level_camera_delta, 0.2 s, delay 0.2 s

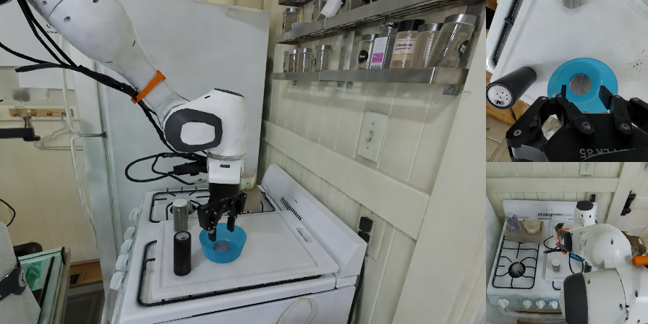R -32 373 544, -2 100 1, 69 1 72, 57. Camera 498, 2 32 95, 100 -6 0

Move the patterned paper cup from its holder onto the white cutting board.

R515454555528528522530
